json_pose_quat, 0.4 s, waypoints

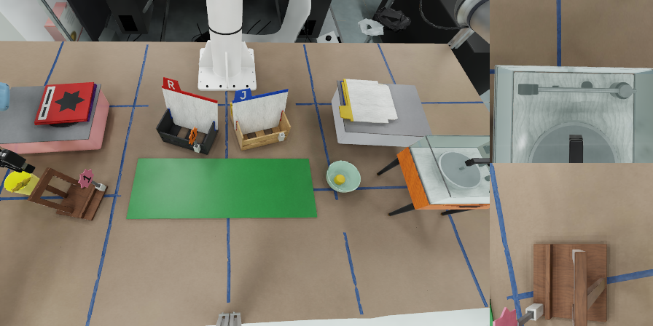R 568 -569 192, 6 24 -97, -22 -94 -25, 38. L 626 676 353, 0 0 -100, 100 -5 0, 36. Camera 853 14 801, -42 6 -91, 5 100 4
{"right": {"position": [0.568, -0.569, 0.192], "rotation": [0.123, -0.986, 0.114, -0.016], "gripper": 0.038}, "left": {"position": [0.626, 0.676, 0.353], "rotation": [0.002, -0.723, -0.691, 0.001], "gripper": 0.036}}

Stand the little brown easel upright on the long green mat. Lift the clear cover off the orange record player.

{"right": {"position": [0.570, -0.550, 0.141], "rotation": [0.124, -0.986, 0.114, -0.015]}, "left": {"position": [0.629, 0.673, 0.295], "rotation": [0.003, -0.720, -0.694, -0.005]}}
